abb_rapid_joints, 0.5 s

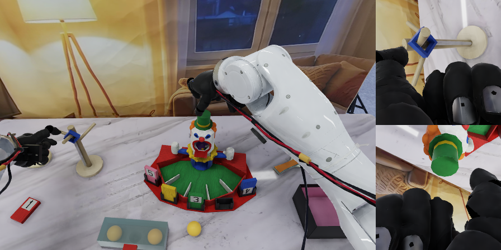R joints -40 -71 51 -84 -51 2 55, 597 -44 281, 1 18 -98, -100 0 -1, 55, tips -69 -98 192, -57 -167 207, -50 -116 104, -25 -109 113, -14 -106 107. L joints 81 -51 -90 -94 -39 57 13, 551 380 189, 79 -54 -29, 10 59 -80, 45, tips -30 110 212, -14 156 214, -23 116 122, -2 109 119, 11 106 111. Camera 82 -8 695, 72 1 -69, 0 -100 -1
T_ROB_R: MoveAbsJ [-40.4,-71.2,50.5,-84.0,-51.4,2.1,55.0], vmax, fine, tool0;
T_ROB_R: g_MoveTo 54.5;
T_ROB_R: Set_thumb [-68.9,-97.6,192.3];
T_ROB_R: Set_index [-57.5,-166.6,206.7];
T_ROB_R: Set_middle [-49.8,-115.8,103.5];
T_ROB_R: Set_ring [-25.5,-108.7,112.8];
T_ROB_R: Set_little [-14.1,-106.3,107.3];
T_ROB_L: MoveAbsJ [81.5,-50.7,-89.7,-94.1,-38.6,57.5,13.2], vmax, fine, tool0;
T_ROB_L: g_MoveTo 44.6;
T_ROB_L: Set_thumb [-30.3,110.2,211.8];
T_ROB_L: Set_index [-14.2,156.1,213.7];
T_ROB_L: Set_middle [-23.3,116.3,121.7];
T_ROB_L: Set_ring [-2.4,109.3,119.1];
T_ROB_L: Set_little [11.2,106.0,111.2];

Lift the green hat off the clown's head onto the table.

T_ROB_R: MoveAbsJ [-44.6,-69.8,49.8,-82.3,-52.4,0.3,49.3], vmax, fine, tool0;
T_ROB_R: g_MoveTo 57.9;
T_ROB_R: Set_thumb [-68.5,-98.0,192.3];
T_ROB_R: Set_index [-57.0,-166.0,206.6];
T_ROB_L: g_MoveTo 43.4;
